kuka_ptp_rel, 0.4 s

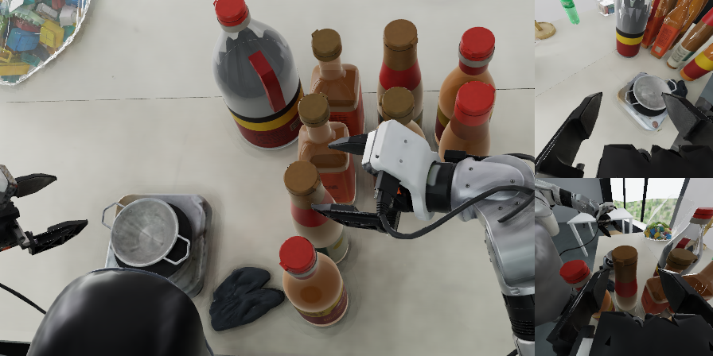R joints -35 -74 1 -13 67 35 65, 256 -96 237, 15 96 -25, 99 -15 -1, 66. L joints -78 128 -92 -14 -83 4 -52, 235 249 168, 59 -58 -56, -67 -74 7, 81. Camera 8 -181 840, 37 23 -90, 13 -97 -19

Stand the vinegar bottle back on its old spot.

R: PTP_REL {A1 5.91, A2 -6.39, A3 -10.68, A4 15.02, A5 -0.11, A6 0.34, A7 3.37}
R: GRIP(72.3)
L: GRIP(81.8)
